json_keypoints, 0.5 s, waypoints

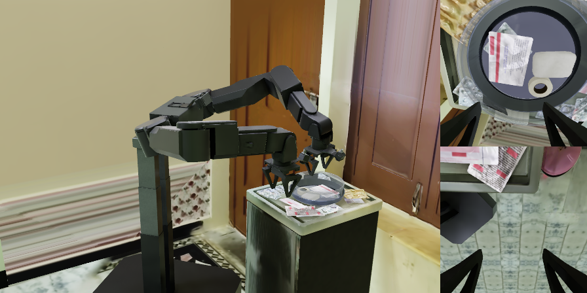R 548 -234 130, 0 0 -100, 77 -64 0, 73. L 633 46 98, -1 12 -99, -54 -84 -9, 73. Base. Camera 795 -1678 804, -28 90 -34, 95 30 0
{"right": {"points": [547.8, -234.7, 249.7, 512.4, -204.6, 129.8, 583.3, -263.9, 129.6]}, "left": {"points": [633.3, 32.3, 217.6, 607.5, 7.3, 94.0, 657.6, 85.1, 102.8]}, "base": [0.0, 0.0, 0.000]}

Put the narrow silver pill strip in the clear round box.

{"right": {"points": [547.7, -234.8, 249.7, 512.3, -204.5, 129.8, 583.6, -264.1, 129.7]}, "left": {"points": [489.4, -39.6, 207.2, 479.0, -86.2, 87.9, 517.0, -2.3, 87.4]}, "base": [-0.1, 0.0, 0.000]}
